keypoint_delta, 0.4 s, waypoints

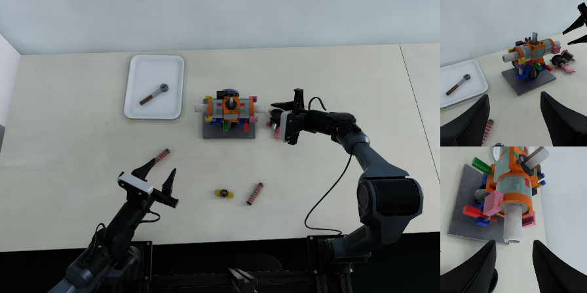R 176 830 410, -70 51 50, 1 -69 72, 37. L -142 784 220, 43 24 87, 90 0 -44, 61. Camera 993, 1 94 34, 100 -1 0

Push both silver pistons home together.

R501500499500499503500505497 L500500500496500502504500498
